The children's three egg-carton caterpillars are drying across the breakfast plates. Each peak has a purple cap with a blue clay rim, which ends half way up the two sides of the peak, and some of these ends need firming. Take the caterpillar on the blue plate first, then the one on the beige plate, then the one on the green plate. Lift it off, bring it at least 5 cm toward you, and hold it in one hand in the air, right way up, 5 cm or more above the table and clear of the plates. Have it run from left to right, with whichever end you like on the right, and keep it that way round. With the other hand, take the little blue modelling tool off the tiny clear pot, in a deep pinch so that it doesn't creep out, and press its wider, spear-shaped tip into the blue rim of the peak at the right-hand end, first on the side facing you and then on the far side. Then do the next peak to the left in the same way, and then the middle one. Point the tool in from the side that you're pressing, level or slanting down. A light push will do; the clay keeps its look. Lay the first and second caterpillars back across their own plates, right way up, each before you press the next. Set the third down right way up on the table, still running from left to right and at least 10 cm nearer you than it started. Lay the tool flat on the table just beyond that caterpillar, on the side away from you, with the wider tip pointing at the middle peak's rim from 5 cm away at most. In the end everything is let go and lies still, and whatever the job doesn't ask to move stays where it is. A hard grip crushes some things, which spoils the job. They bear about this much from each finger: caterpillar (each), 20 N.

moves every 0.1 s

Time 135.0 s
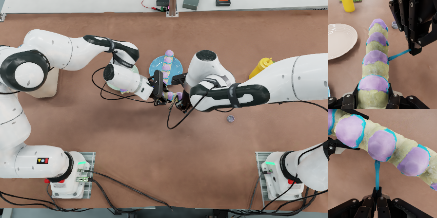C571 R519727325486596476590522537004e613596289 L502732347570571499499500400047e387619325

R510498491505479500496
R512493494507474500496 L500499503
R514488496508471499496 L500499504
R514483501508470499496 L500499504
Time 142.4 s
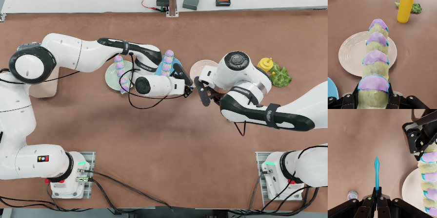C571 R552713338501600507469494595004e628588262 L528732365558572537555499417047e388635335

R549500458497520500496 L530501526503482499500
R547503460497519501496 L529501526503482499500
R546507461496520501496 L529502526502482499500
R545511462496520501496 L529503526501482499500
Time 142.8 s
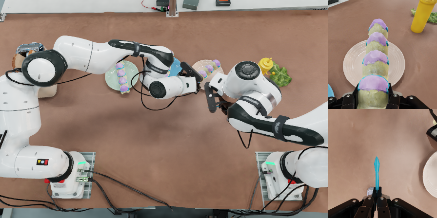C571 R562717327503600502487498599004e631588252 L537731371551571548569499428047e397638335

R543513463496520501496 L527504525501482500500
R540513465496522502496 L530508528500479500500
R538513467495525502496 L534512531500476501500
R528506476497519503496 L526512525500482501500
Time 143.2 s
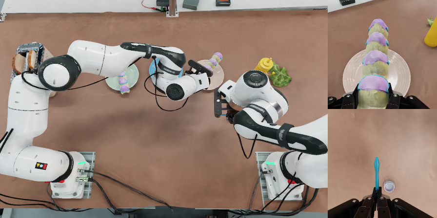C571 R571724318505600496509503600004e634589247 L545731377541570558582499443047e407644333

R520499485498517503496 L520525519500487501500
R511494491498515504496 L511534515500491501500
R507491494498515504496 L503539515500492501500
R507491495498514503496 L501537515500493501500
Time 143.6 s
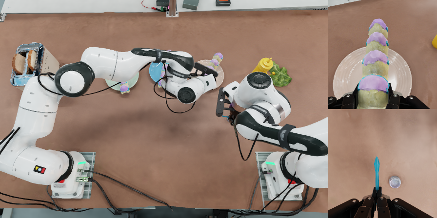C571 R573725316504600494523505597004e634589246 L550739379536572560586498450047e415650331

R508491495498510503496 L501526513501495501500
R508491496497510503496 L501519512503497501500
R508491496497510503496 L501514511504498501500
R508491497497511503496 L500512511504498500500
